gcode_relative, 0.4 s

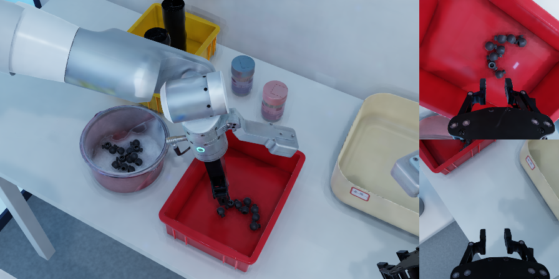R 393 -347 194, 24 40 -89, 86 -51 0, 27. L 438 -55 73, 10 -15 -98, -82 -58 1, 26. Camera 33 -265 853, 50 30 -81, 51 -86 0

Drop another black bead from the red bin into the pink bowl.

T2 G91 G1 X1.4 Y-1.1 Z-5.9 A-0.4 B0.2 C0.9 S27.7
